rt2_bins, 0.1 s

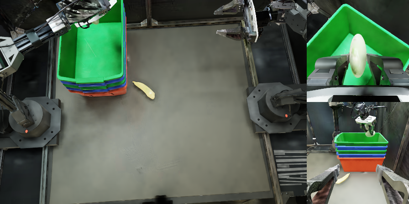R 213 -219 319, 1 98 -19, 100 -1 -1, 65. L 297 197 274, 47 28 -84, 57 -82 4, 30. Camera -285 9 1061, 31 -1 -95, -6 -100 -1

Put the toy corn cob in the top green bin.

0 128 128 128 128 128 128 0 130 132 121 131 126 131 255
